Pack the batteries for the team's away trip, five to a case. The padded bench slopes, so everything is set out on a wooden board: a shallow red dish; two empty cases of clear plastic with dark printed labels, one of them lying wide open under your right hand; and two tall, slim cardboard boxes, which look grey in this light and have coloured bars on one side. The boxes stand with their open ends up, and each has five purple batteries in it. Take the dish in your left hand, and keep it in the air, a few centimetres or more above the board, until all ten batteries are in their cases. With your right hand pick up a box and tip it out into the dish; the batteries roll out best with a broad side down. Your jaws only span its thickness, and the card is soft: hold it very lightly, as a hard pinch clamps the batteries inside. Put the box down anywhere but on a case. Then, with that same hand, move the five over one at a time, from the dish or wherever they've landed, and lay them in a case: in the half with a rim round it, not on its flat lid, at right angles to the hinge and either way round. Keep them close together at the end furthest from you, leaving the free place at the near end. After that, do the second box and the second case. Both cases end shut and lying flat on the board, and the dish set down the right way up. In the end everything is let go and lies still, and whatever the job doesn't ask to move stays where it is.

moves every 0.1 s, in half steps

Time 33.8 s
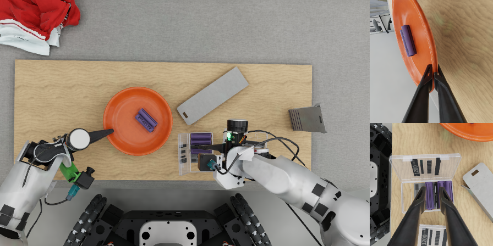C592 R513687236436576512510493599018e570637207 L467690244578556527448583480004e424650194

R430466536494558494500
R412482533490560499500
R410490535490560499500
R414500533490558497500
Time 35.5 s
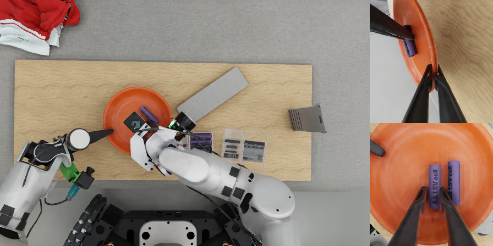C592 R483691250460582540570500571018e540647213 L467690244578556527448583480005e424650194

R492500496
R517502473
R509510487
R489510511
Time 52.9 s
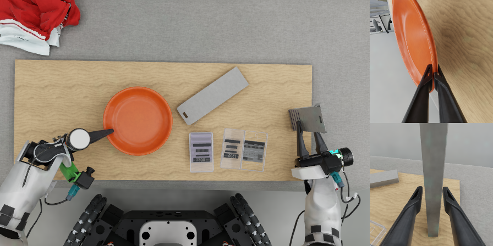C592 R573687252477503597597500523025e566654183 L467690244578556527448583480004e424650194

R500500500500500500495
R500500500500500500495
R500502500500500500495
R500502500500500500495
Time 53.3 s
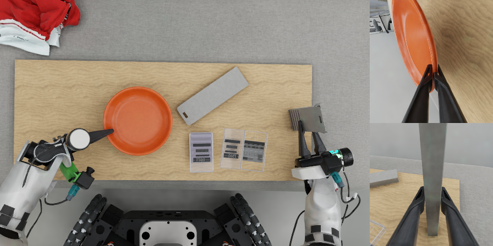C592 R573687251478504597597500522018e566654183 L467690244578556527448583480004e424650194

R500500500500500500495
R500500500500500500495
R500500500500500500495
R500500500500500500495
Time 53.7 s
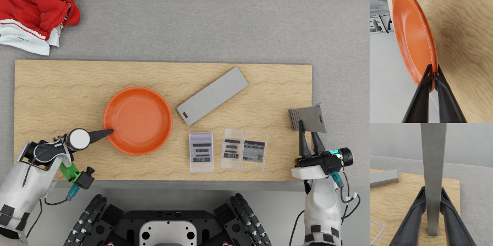C592 R573687252478504597597500522016e566654183 L467690244578556527448583480004e424650194

R500500500500500500509
hold
hold
hold
R498478500 L518500499
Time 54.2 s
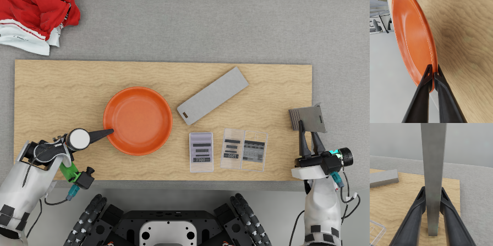C592 R573687252478504597597500522016e566654183 L467690244578556527448583480004e424650194

R494454502 L536500496
R468462510513492477500 L552500493
R439480517524482455500 L558500491
R417488526529478448500 L560498491
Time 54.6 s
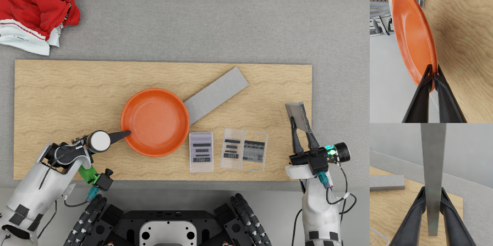C592 R564681254469499595592476530016e567654180 L478690243578556528448583480004e428652194

R409492529533478446500 L558498493
R407496529531476446500 L548500493500500498497
R409496531531476444500 L538500494
R409494531533476444500 L520500497
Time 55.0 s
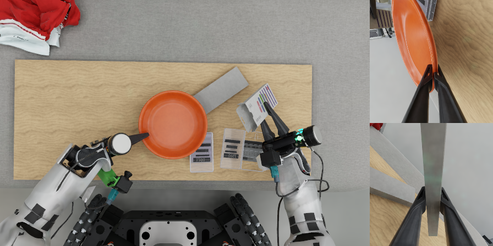C592 R544680260451495587566433533016e562656188 L487690242578556528448583479004e432655195

R407494531533476444500 L506498500
R411496529529478446500
R415496528529478450500
R435496523524484461500
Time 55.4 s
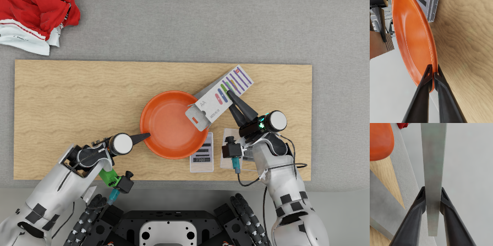C592 R526680266436499577530408524016e557655197 L487690242578556528448583479004e432655195

R451494519517488471500
R476498509509494485500
R494496502
hold
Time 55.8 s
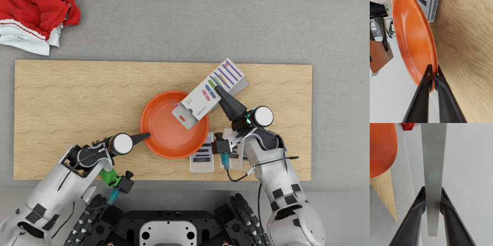C592 R521679268433501574520404519016e555654200 L487690242578556528448583480004e432655195

hold
hold
hold
R502504502513500487500
R500506504525500475500
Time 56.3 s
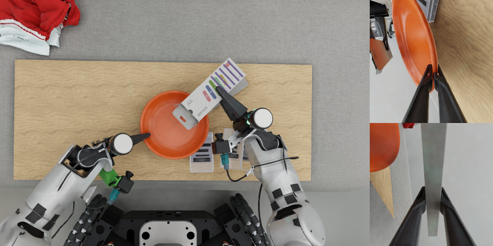C592 R522680268433501574513402513016e555654200 L487690242578556528448583480004e432655195

R496500502532500466500
R494496498536500462500
R494488494538498462500
R494482494538498462500
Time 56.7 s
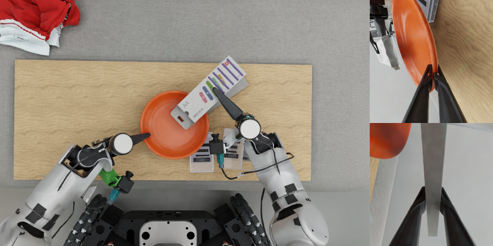C592 R520678267433500574484402486016e557653200 L487690242578556528448583480004e432655195

R494480492536500464500
R489480489536500466500
R491486490523500477500
R496492494511500487500
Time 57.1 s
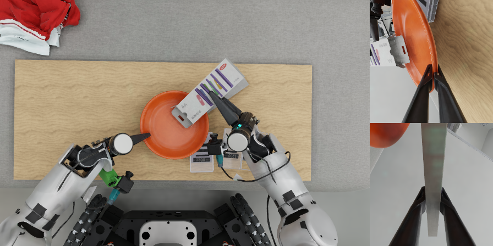C592 R519675266433498574464413466016e560653199 L487690242578556528448583480004e432655195

R502498500506500494500e496506494
R504500504e494506496
R504500506
R506498506
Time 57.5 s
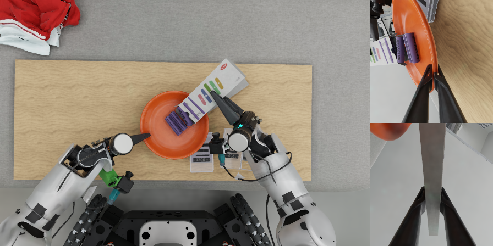C592 R520675266433499574462414465016e559653198 L487690242578556528448583479004e432655195

R504494508
R504492508502500498500
R513490513500500500500
R521488519496500504500
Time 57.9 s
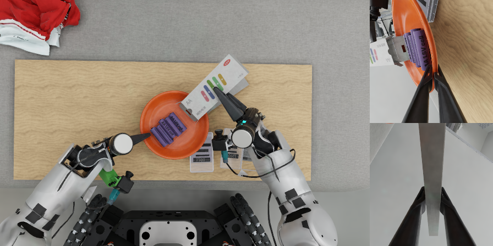C592 R522673268433499574463414465016e559652200 L487690242578556528448583479004e432655195

R536498532475504517500
R544508544453506528500
R545512548445506527500
R542512546443506525500
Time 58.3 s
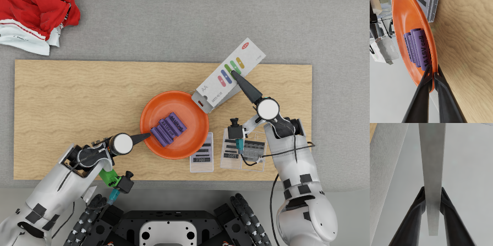C592 R531676277435514574479402500016e558649206 L487690242578556528448583479004e432655195

R523504527469504514500
R503496510494502504500
hold
hold
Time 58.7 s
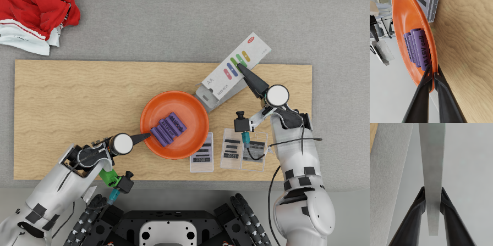C592 R533676279435517574483402508016e556646210 L487690242578556528448583479004e432655195

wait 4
R520506493492506494500
R539512486482514491500
R567522476471524485500
R583526472463530482500
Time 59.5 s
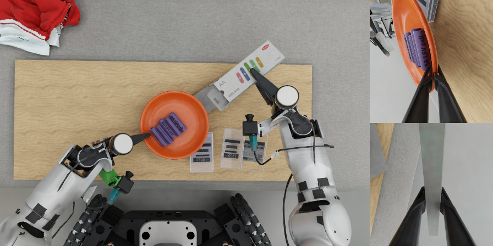C592 R543679276447535577478406528016e564647204 L487690242578556528448583479004e432655195

R592532467457532478500
R592534467455534476500
R581544472463530480500
R567552476473524485500
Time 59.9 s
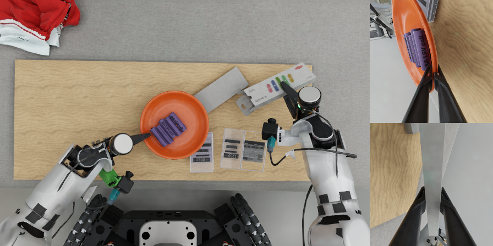C592 R561688270472564572476423559016e570645199 L487690242578556528448583479004e432655195

R545552482479516489500
R522544491486510493500
R508532498494504496500
R502526500
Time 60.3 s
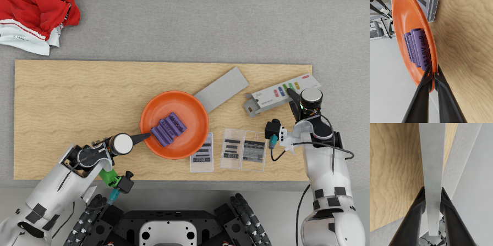C592 R566696268480571568477429567016e568646201 L487690242578556528448583479004e432655195

R500514498500500500514
R498502498500500500512
R500500498500500500506
hold
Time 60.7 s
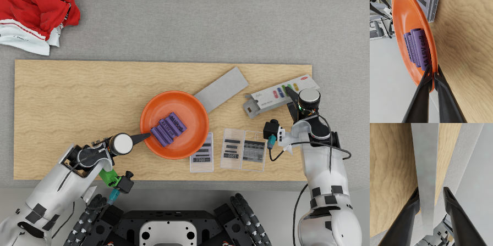C592 R565698268479571568477429567028e567646202 L487690242578556528448583479004e432655195

hold
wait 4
R502496498
R502494496
R507480480
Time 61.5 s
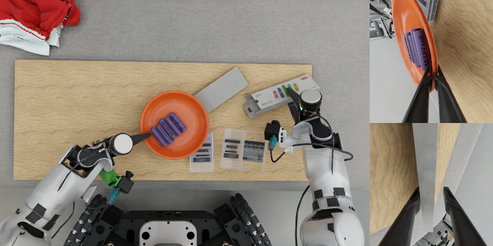C592 R566697267480571568477429567028e568646201 L487690242578556528448583479004e432655195

R510466467
R496464464494508506500
R474466467487516515500
R437472473478530529495
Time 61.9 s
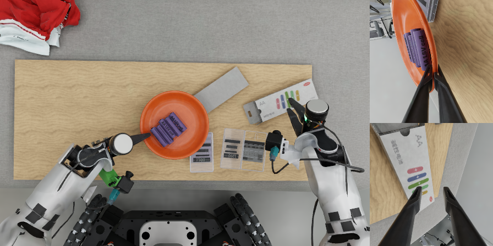C592 R562688260481574565491433574027e574645191 L487690242578556528448583479004e432655195

R409476479472542540495
R391476480470544548493
R389476482469546550500e450538507
R383482480468544546500
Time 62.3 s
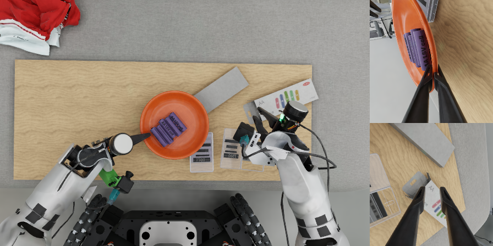C592 R545685256477580556531452582020e567652189 L487690242578556528448583479004e432655195

R377484480470542544500
R379492480474536541500e435526513
R383498482476534537500e437518511
R391500484478530531500
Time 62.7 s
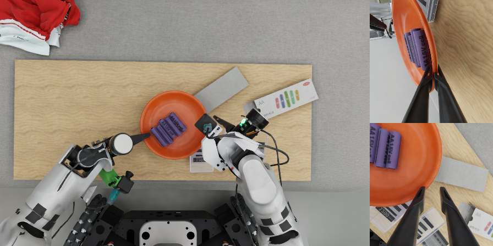C592 R517683251468583546568486572019e551659191 L487690242578556528448583479004e432655195

R395502483480528531500
R431518490489516519500
R464532494496506506500
R486522497
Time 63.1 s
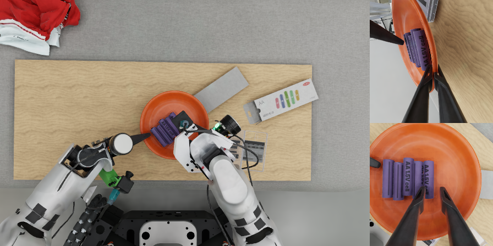C592 R505687250464582544577499564019e541661191 L487690242578556528448583479004e432655195

R494506496e508498506
R498500500e510498507
hold
hold
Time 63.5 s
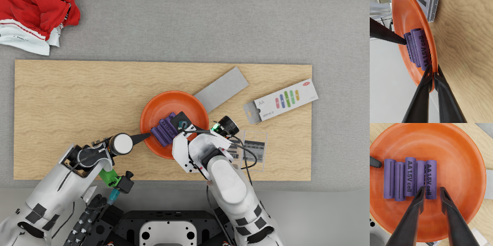C592 R505687249464582544577500564019e542661191 L487690242578556528448583479004e432655195

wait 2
R498506504500498502500
R498514506
R498514504
R496510502
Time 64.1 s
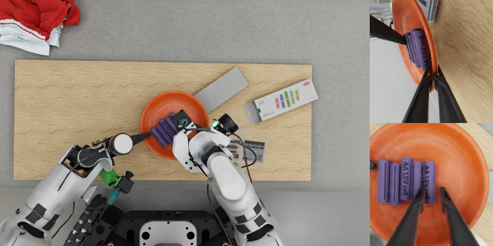C592 R504689250463582544576500565019e542661192 L487690242578556528448583479004e432655195

R487506515
R479504525e494488534
R500500506e515494513
R529504480
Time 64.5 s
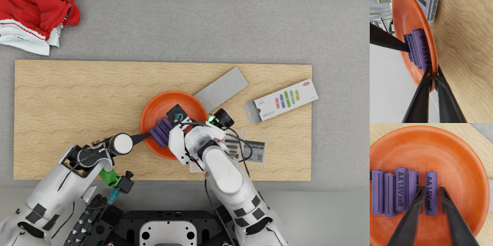C592 R503690252462581544576500565019e542659195 L487690242578556528448583479004e432655195

R516510491
R493510512
R489502513500498500488
R496498504500498500488
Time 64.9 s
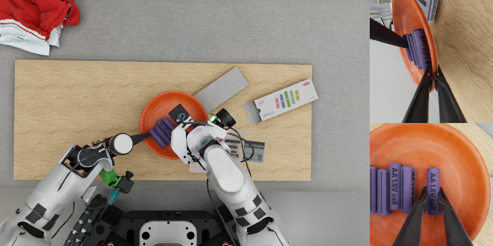C592 R504692253462582544576500565013e543659195 L487690242578556528448583479004e432655195

R498500500500500500495
R500500500500500500495
R500500500500500500495
hold
R508476498500496500490
R516452495500492500490
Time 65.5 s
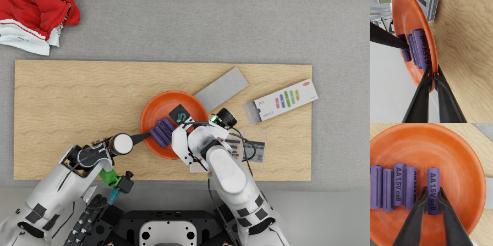C592 R504688252461582542574501567013e545659195 L487690242578556528448583479004e432655195

R555462487506476502490
R589482477508462502490
R609508470508458500490
R609520470508454502490
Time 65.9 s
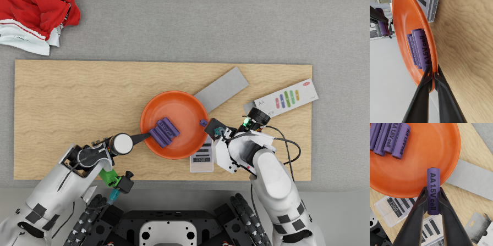C592 R519685248449578536555498583013e558657192 L487690242578556528448583479004e432655195

R612532468506456502490
R611534470508456502490e603408519
R609538470508454498490e578398542
R619540470508450498490e545416552
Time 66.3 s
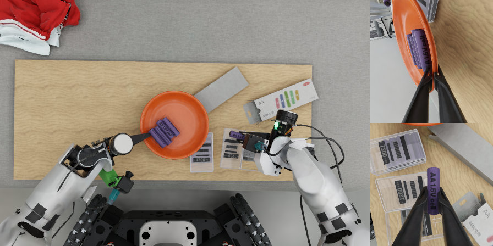C592 R538692243437575522525493597013e575643194 L487690242578556528448583479004e432655195

R599548475504466498490e514454543
R575554482500480498490e492484536
R546534492500490496490e489498523
R508506500
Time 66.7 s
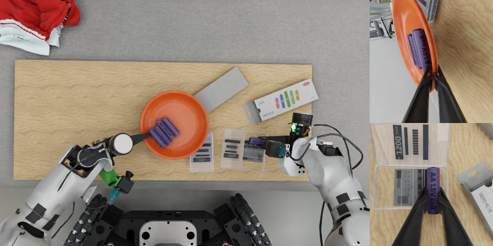C592 R550700240436576514513492599013e575639199 L487690242578556528448583479004e432655195

hold
hold
hold
hold
R498502504
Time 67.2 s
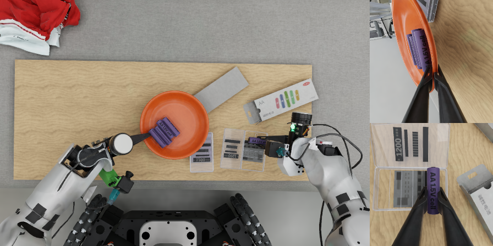C592 R549700240436576515513492599013e575639199 L487690242578556528448583479004e432655195

R494502506
R492506504
R496512502
R500516500
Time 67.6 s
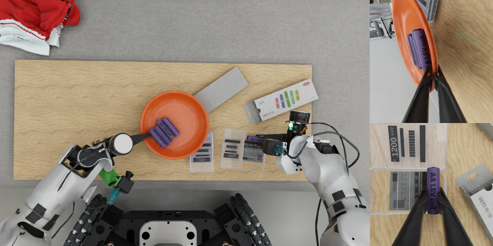C592 R549701241436575515513492599013e573640201 L487690242578556528448583479004e432655195

R502518500e487500519
R500512500e491496518
R500504502
R498502502500500502514
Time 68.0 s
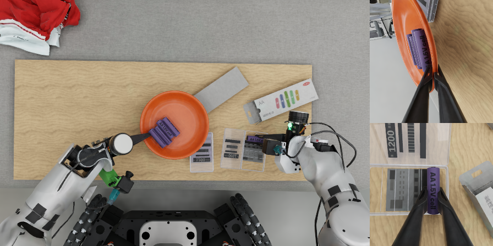C592 R549703241436575515513492599014e572640203 L487690242578556528448583479004e432655195

R498500500500500502505
hold
hold
hold
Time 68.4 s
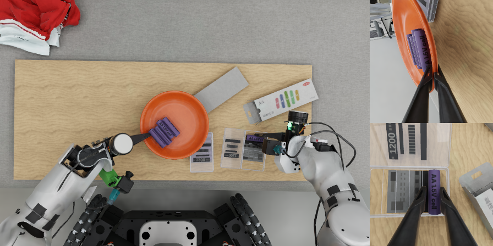C592 R549703241435575515513492599018e572640202 L487690242578556528448583479004e432655195

hold
R498474500500504498500
R496448500498506498500
R460440508496522500500
R423442514494538498500
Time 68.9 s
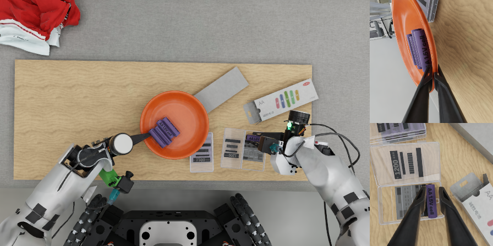C592 R545695242438576519521493597018e577635200 L487690242578556528448583479004e432655195

R398448509492544498500
R390456510492546498500
R386464510492544498500
R386468512492544498500
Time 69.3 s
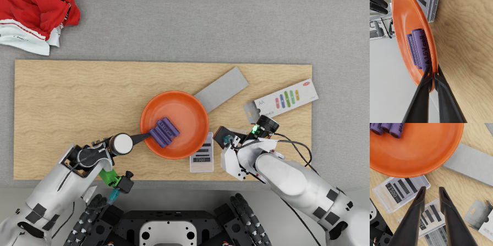C592 R521686245453580537558497581018e573638202 L487690242578556528448583479004e432655195

R386480512492540500500
R388494512494536502500
R420510508496522502500
R450522503498508500500
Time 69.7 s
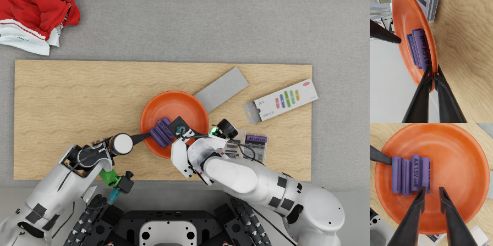C592 R503686247462582543575500566018e559645209 L487690242578556528448583479004e432655195

R478516501
R492504498
hold
hold
R496508500
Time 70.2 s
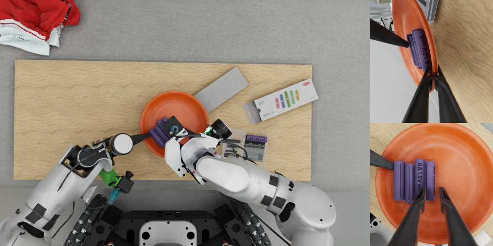C592 R501687247463582543576500566018e557646210 L487690242578556528448583479004e432655195

R496516500500498502500
R494516500
R496512500
R487506513
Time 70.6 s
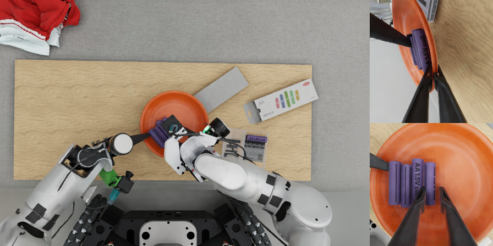C592 R500690248462582543575500566017e555647209 L487690242578556528448583479004e432655195

R479504523
R498500504
R523502481
R514508493
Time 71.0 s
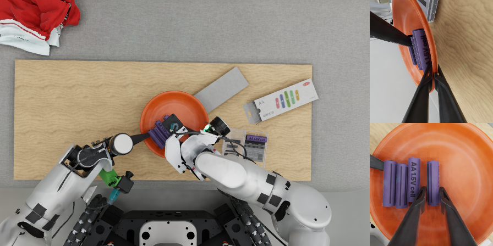C592 R501691248462582543575500566017e555647209 L487690242578556528448583479004e432655195

R491510515
R487502513500500500490
R494498504500500500490
R498498500500500500495
